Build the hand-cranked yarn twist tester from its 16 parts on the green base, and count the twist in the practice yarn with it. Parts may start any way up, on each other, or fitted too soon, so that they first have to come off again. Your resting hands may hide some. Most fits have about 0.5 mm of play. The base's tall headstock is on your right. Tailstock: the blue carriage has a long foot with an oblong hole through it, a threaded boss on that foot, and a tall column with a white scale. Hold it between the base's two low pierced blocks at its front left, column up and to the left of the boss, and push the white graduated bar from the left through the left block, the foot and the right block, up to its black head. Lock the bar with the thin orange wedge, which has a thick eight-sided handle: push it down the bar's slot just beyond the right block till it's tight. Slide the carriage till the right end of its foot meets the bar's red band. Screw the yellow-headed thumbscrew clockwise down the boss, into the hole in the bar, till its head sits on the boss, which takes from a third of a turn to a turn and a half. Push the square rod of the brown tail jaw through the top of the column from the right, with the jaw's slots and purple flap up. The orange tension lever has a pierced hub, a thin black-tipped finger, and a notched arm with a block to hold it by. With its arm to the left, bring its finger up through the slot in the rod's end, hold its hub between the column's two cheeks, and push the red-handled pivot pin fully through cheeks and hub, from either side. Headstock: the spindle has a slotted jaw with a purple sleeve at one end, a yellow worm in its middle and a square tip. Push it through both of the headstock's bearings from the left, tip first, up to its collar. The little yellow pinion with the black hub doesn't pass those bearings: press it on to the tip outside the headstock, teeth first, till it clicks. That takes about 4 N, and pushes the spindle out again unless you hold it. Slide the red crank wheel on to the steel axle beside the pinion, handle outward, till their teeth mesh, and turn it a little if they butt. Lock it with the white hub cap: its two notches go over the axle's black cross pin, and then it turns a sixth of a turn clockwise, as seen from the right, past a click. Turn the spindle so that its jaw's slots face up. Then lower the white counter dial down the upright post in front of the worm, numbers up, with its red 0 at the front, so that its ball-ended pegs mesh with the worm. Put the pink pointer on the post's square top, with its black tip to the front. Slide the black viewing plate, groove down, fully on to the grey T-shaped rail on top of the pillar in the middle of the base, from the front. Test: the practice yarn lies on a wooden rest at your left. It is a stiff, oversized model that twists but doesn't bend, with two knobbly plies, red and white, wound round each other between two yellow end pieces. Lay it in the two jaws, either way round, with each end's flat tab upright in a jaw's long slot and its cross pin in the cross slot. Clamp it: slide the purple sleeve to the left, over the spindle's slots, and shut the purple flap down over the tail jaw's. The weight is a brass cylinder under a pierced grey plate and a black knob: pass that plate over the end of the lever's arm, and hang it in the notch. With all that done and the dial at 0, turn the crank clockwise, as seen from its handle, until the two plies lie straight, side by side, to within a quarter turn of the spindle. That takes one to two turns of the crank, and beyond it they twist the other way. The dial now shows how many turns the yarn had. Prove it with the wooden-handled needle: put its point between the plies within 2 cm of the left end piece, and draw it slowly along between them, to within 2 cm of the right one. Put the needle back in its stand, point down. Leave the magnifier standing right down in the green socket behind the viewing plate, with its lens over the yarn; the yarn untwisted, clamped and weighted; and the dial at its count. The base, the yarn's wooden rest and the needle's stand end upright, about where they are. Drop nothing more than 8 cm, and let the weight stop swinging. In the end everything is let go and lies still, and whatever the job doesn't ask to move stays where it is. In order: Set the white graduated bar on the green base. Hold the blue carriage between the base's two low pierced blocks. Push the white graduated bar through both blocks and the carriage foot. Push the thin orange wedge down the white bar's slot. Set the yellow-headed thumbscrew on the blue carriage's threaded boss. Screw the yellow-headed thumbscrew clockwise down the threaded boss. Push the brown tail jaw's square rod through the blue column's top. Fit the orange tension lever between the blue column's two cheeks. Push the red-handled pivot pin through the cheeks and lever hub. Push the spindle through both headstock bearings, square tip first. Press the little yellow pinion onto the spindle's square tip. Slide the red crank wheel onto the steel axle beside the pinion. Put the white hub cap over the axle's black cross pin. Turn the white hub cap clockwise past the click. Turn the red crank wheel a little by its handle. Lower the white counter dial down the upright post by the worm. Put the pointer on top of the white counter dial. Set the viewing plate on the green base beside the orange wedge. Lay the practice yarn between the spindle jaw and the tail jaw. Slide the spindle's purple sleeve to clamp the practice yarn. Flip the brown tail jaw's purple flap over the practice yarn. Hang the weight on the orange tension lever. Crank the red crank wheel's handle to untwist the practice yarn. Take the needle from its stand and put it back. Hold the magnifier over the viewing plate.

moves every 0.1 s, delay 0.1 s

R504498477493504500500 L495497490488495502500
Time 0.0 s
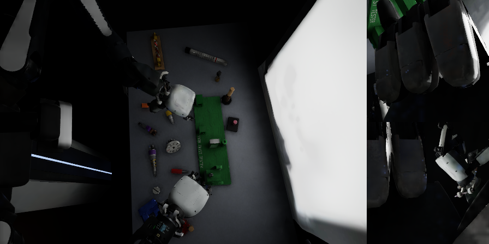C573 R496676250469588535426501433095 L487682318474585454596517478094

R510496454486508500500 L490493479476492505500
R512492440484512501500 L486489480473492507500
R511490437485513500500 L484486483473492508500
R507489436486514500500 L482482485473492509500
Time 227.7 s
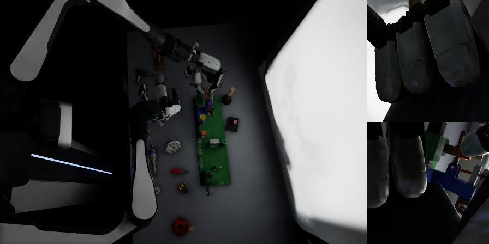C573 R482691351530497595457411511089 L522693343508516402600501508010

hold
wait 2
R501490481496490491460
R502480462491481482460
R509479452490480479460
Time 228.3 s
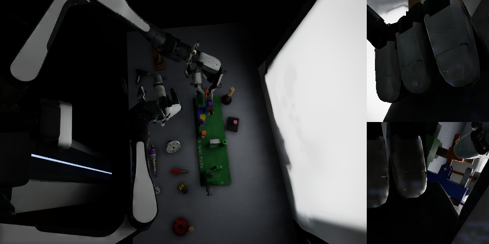C573 R479689348518499598448415509072 L522693344508516402600501508010

R514483451489482478476
R513489453488482478488
R510492457488481479500
R508495460488481480500
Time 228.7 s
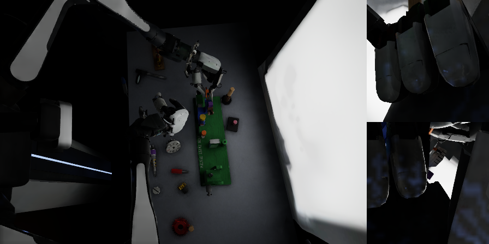C573 R482684332489516598422438501041 L522693344508516402600501508010

R507497462488481480500
R505499464487481480500
R504500466487481480500
R503501468487481480500
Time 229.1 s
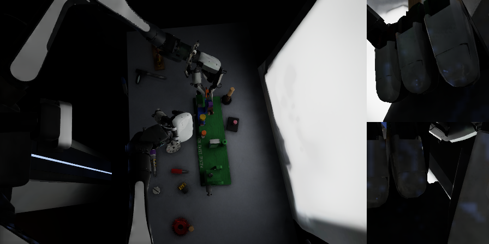C573 R483684318470540586408463485041 L522693344508516402600501508010

R502503468486481480500
R501504469486482480500
R500506469485482480500
R499508470485481480500
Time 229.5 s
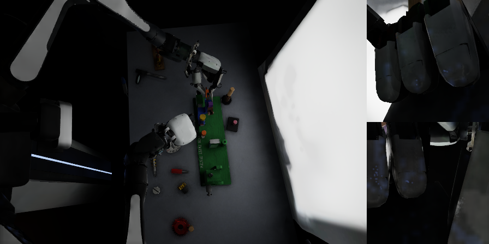C573 R485685307465567565408487464041 L522693344508516402600501508010

R498508471485481481500
R497510470485481481500
R497511471485481481500
R497512471485481481500
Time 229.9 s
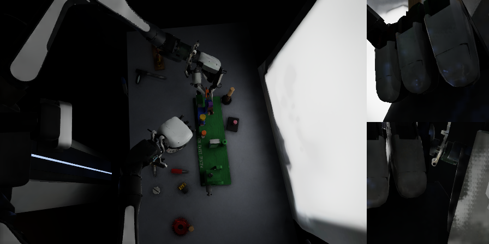C573 R486687297475589539420505440041 L522693344508516402600501508010

R496513471485482480500
R496514470485482480500
R495517470484481481500
R495518470484481481500
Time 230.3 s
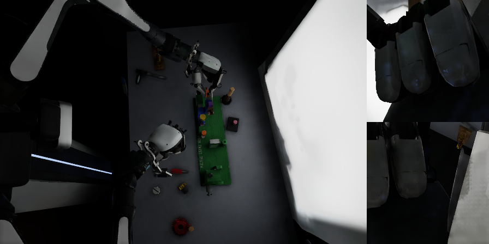C573 R487691287499599516443513419041 L522693344508516402600501508010

R496519470485482481500
R496520469485482481500
R496522468485481480500
R499527467486483482500
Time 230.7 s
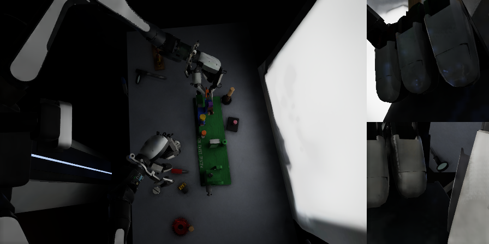C573 R487695279529596502473511404041 L522693344508516402600501508010

R501533464486485483500
R502525472491493491500
R500516483495500500500
R501504495
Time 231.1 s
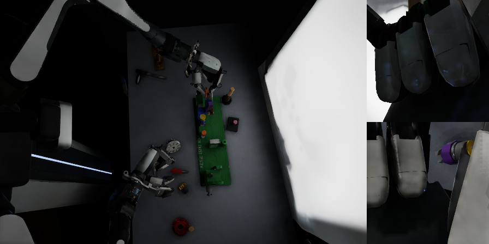C573 R486704269547588496492500400041 L522693344508516402600501508010

hold
hold
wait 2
R503506500500500499491
R504511499500500500491
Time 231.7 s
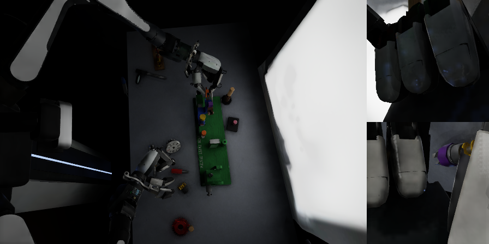C573 R487704269547588496491500400040 L522693344508516402600501508010

R504514499500500500494
R502513499
R501512500
R501510500
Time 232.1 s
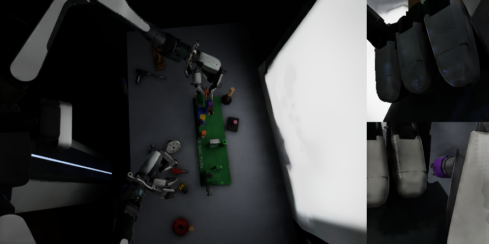C573 R489707268548587496492500400034 L522693344508516402600501508010

R501509500
R501510500
R500509500
R499506500
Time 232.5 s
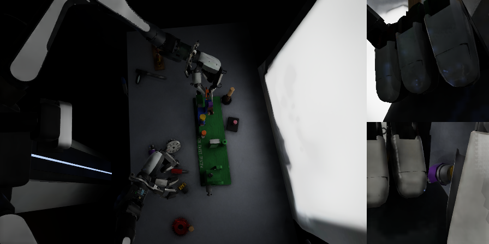C573 R490710268548587496492500400034 L522693344508516402600501508010

R499504501
R499502501
R499502500
R498502500
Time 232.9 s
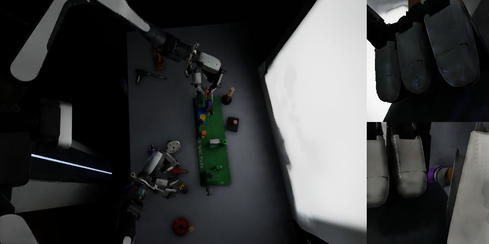C573 R490711268548588496492500400034 L522693344508516402600501508010

R498501500
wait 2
R500503500
R500505500
R500506500
R500506500
R499506500
R500500500
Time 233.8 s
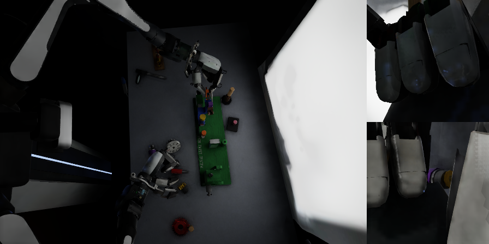C573 R490712269549587496492501400034 L522693344508516402600501508010

R500500500
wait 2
R499502499500500500489
R499502499500500500489
R500501500500500500491
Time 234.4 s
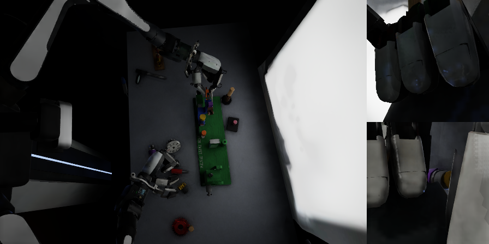C573 R490712269549587497492501400028 L522693344508516402600501508010

hold
hold
hold
R500500500500500500479
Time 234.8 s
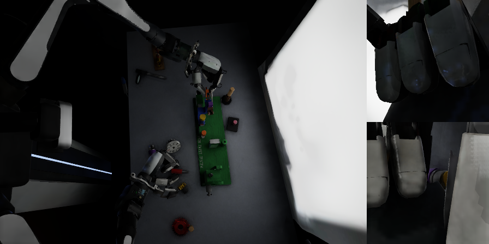C573 R490713269549587497492501400023 L522693344508516402600501508010

R500500500500500500479
R500500500500500500488
R500500500500500500488
R500500500500500500488
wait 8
R500487500
R500474500
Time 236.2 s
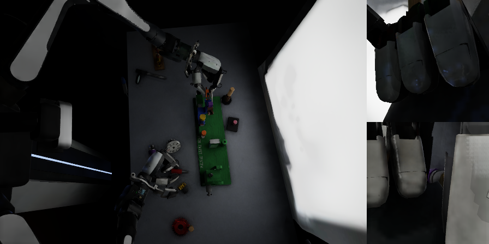C573 R490713268548587496491500400015 L522693344508516402600501508010

R487457499500493498490
R475445498501486495490
R465443497500483495490
R462445496498483496490
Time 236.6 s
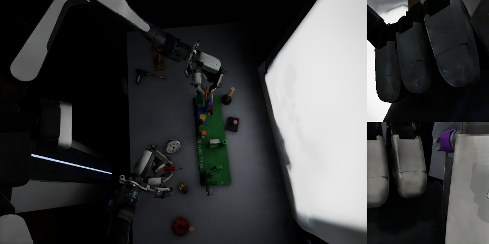C573 R482698270551586504505502400015 L522693344508516402600501508010

R473451510498483493490
R485456524498483489490
R514474540500489490490
R536490549502496492490
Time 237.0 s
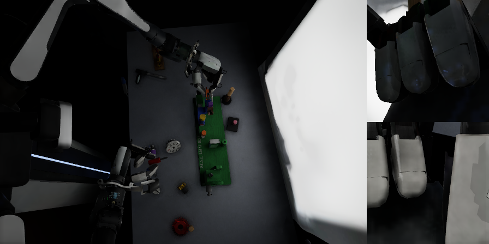C573 R472682276556582515529497404015 L522693344508516402600501508010

R544499557504500495490
R540501564505500497490
R534502569506501500490
R531503571507502503490
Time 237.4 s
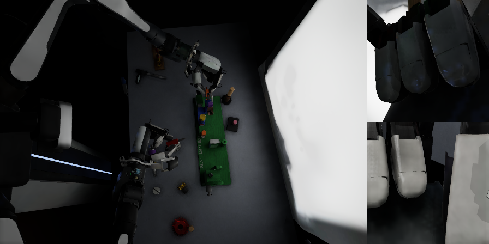C573 R489683294560579515526498403015 L522693344508516402600501508010

R526506574508504506490
R524508574507506507490
R517513575507508509490
R512518576507511511490
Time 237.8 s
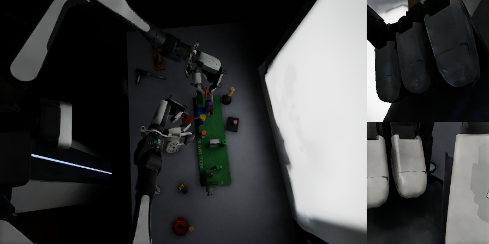C573 R502688316553583514515507401015 L522693344508516402600501508010

R502511553505506506490
R494501530
R493498512
R498498504
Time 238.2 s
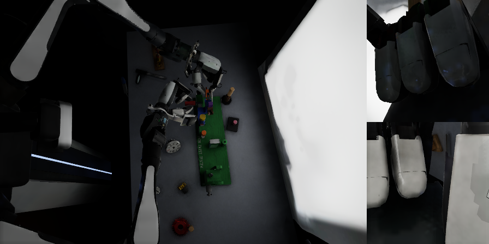C573 R503692332547587515507513401015 L522693344508516402600501508010

R502498500
R502498500
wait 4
R503500500
R506500501
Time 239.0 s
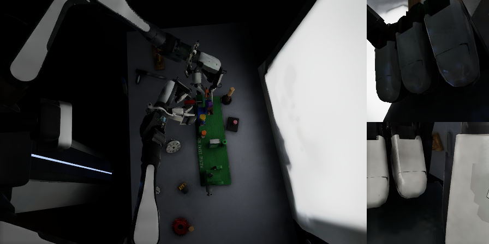C573 R503691333548586515508513401015 L522693344508516402600501508010

R506500501
R506500501
R507500501
R506500501
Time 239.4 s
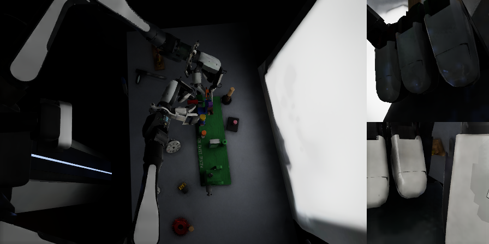C573 R506691333549586515507514401015 L522693344508516402600501508010

R506500501
R505500501
R505500501
R502500501
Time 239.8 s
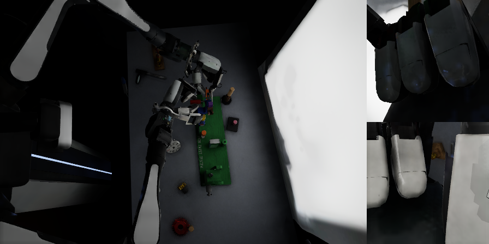C573 R509691333549586515507514401015 L522693344508516402600501508010

hold
R498501502
R498501501
R498501501
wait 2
R499502500
R500503500
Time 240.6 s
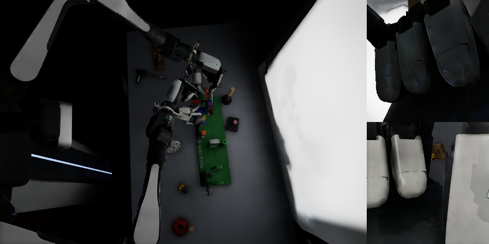C573 R509691333549586515507513401015 L522693344508516402600501508010

R500504500
R500505500
R500505499
R500506499
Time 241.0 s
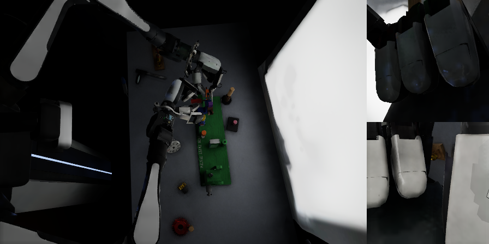C573 R509691334549586516508514401015 L522693344508516402600501508010

R500506499
R500506499
R500505499
R500505499
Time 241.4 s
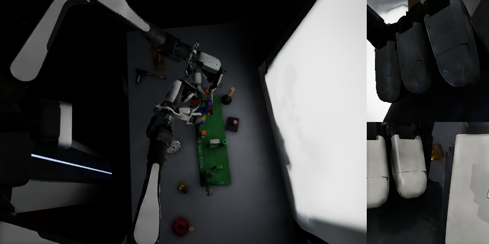C573 R509692334549586515508513401015 L522693344508516402600501508010

R500505499
R500506499
R500507499
R500507498
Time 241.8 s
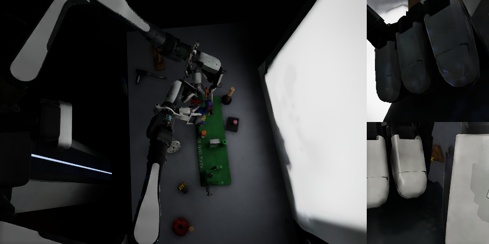C573 R509693334550585516508514401015 L522693344508516402600501508010

R500500500500500500490
hold
hold
R500502499
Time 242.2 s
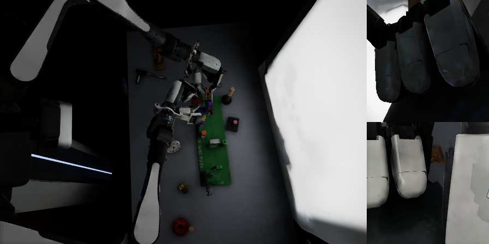C573 R510693334550585516508514401015 L522693344508516402600501509010

R498499498
R497495497499500501490
R492496499
R488498499
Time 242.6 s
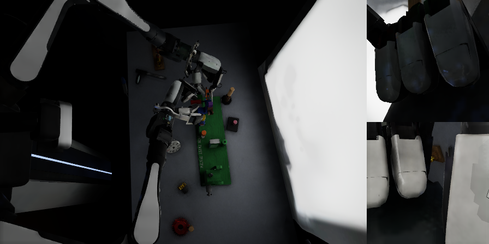C573 R509693334549586515507513401015 L522693344508516402600501509010

R487502501
R488505502
R493505501
R496506501
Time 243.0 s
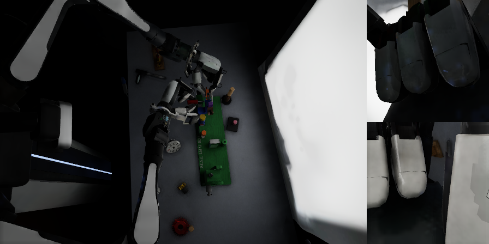C573 R505693334549586515507513401015 L522693344508516402600501508010

R499506502
R500505502
R504503501
R507501500
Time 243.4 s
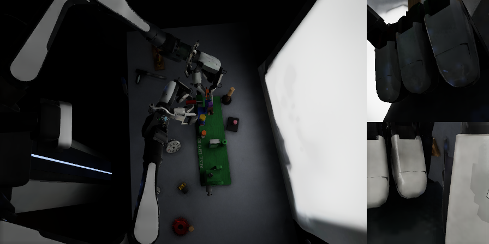C573 R504695334548586515508513401015 L522693344508516402600501508010

R508500500
R505500500
R502500500
hold
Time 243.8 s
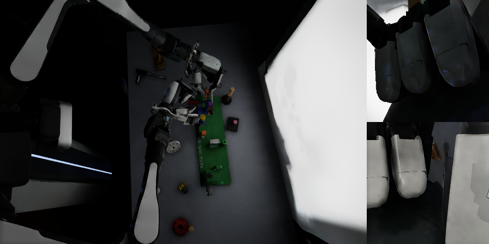C573 R506696334548586515507513401015 L522693344508516402600501508010

hold
R500499501
R500498502
R500499502
R501498501
hold
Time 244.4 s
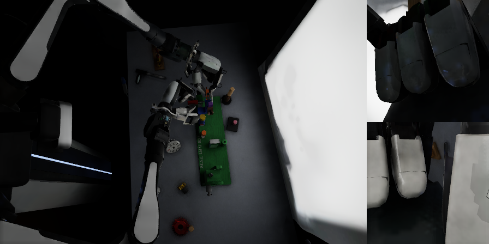C573 R506695335548586515507513401015 L522693344508516402600501508010

hold
R503499500
R504499500
R506499500
R506499500
R506499500
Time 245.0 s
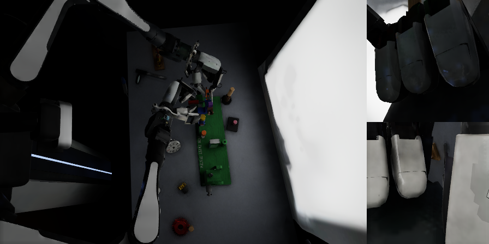C573 R507696335548587515508513401015 L522693344508516402600501509010

R507499500
R507499500
R507498500
R507498500
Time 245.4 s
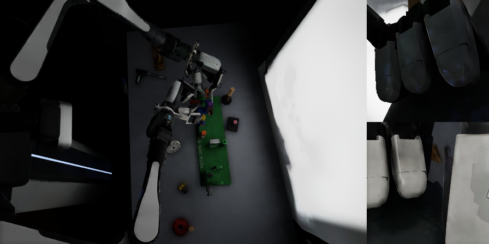C573 R508696335548587515508513401015 L522693344508516402600501509010

R508498500
R506499500
R500500500500500500490
R500500500
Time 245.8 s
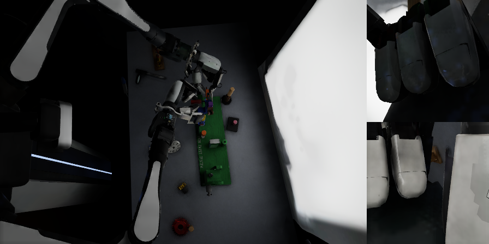C573 R510696335547587515508513401015 L522693344508515402600501509010

hold
hold
R502499500
R505499500
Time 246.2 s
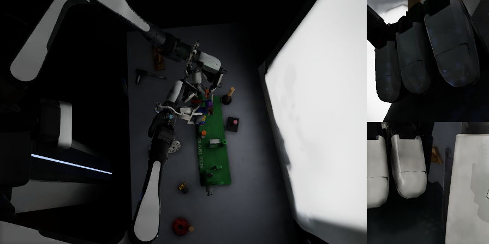C573 R510696335547587515508513401015 L522693344508516402600501509010

R507499500
R508499500
R508499500
R510499500
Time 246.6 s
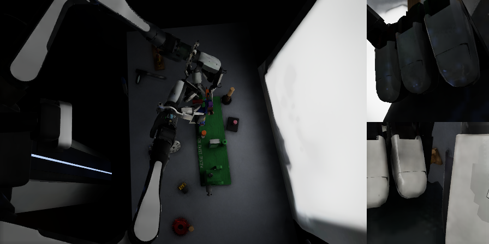C573 R511696335547587516509513401015 L522693344509515402600501509010

R500500500500500500490
R500500500
hold
hold
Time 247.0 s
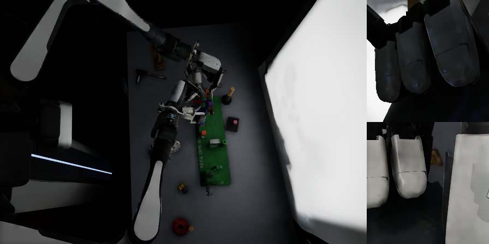C573 R512696335547587515509513401015 L522693344508516402600501509010

hold
R502500500
R504499499
R505499499
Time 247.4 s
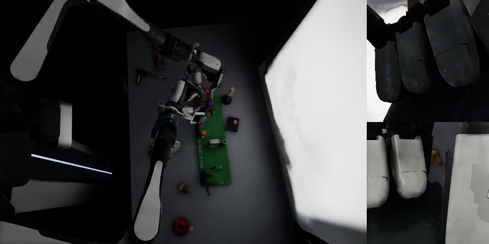C573 R512696335547587516509513401015 L522693344509516402600501509010

R507499499
R509499499
R500500500500500500490
R500500500
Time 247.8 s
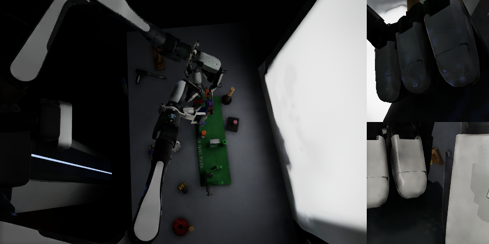C573 R512696336546587516510513401015 L522693344509516402600501509010

hold
hold
hold
hold
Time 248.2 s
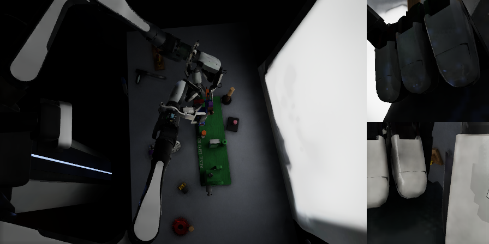C573 R512696336546587516509513401015 L522693344508516402600501509010

R501500499
R503499498
R504499498
R505499498
R505499498
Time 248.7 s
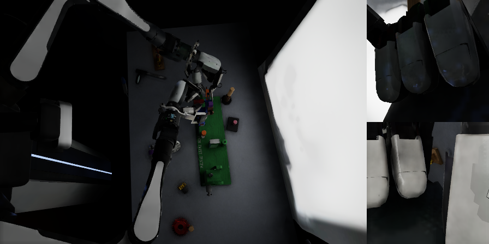C573 R512696336546587517510513401015 L522693344509516402600501509010

R505499498
R504499499
R504499499
R504499499
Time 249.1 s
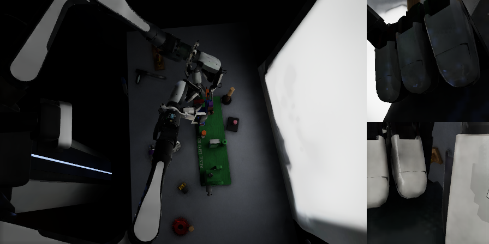C573 R512696336545588517510514401015 L522693344509516402600501509010

R504498499
R503499498
R503499498
R503499499
R502499499
R502499498
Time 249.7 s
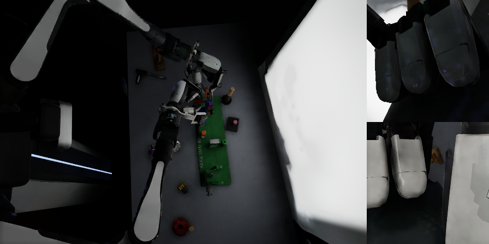C573 R512696336545588517510514401015 L522693344509516402600501509010

R502499499
R502500499
R501500499
hold
R500500500
